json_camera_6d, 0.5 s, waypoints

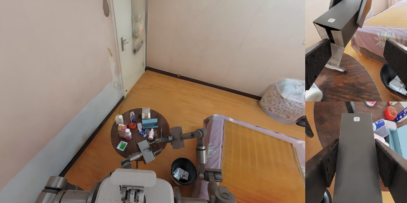R 103 324 1242, -68 30 67, -7 -93 35, 37. L 50 370 1238, 82 -22 53, 45 82 -35, 66. Camera 1858, 3 -69 -72
{"right": {"position": [0.103, 0.324, 1.242], "rotation": [-0.728, -0.192, -0.658, -0.072, -0.933, 0.352], "gripper": 0.037}, "left": {"position": [0.050, 0.370, 1.238], "rotation": [0.359, -0.527, -0.770, 0.447, 0.822, -0.353], "gripper": 0.066}}

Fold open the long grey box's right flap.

{"right": {"position": [0.103, 0.324, 1.242], "rotation": [-0.728, -0.193, -0.658, -0.072, -0.933, 0.353], "gripper": 0.026}, "left": {"position": [0.055, 0.370, 1.238], "rotation": [0.357, -0.523, -0.774, 0.447, 0.823, -0.350], "gripper": 0.065}}
